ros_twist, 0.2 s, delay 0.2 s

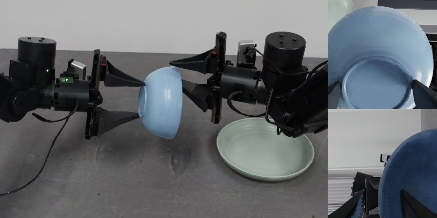R 330 -42 220, 33 94 -2, -2 -1 -100, 32. L 317 31 169, 23 -95 -19, 6 -18 98, 61. Camera -338 -62 592, 83 5 -56, 6 -100 0

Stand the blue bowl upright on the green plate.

right_twist: {linear: {x: 0.001, y: -0.002, z: 0.001}, angular: {x: 0.00, y: 0.00, z: 0.02}}
right_gripper: {position: 0.001}
left_twist: {linear: {x: 0.000, y: 0.000, z: 0.000}, angular: {x: 0.00, y: 0.00, z: 0.00}}
left_gripper: {position: 0.048}
